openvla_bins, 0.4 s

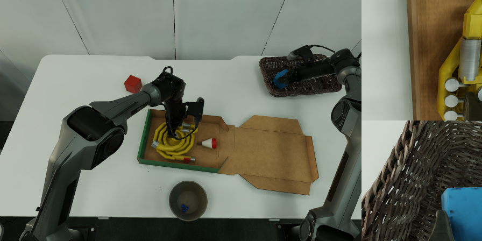R 425 -176 884, -34 2 94, 84 -44 31, 51. L -16 16 789, 4 49 87, -14 87 -48, 14. Camera 750, 0 -49 -87

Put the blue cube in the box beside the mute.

129 116 105 130 129 126 94 128 128 128 128 128 128 0
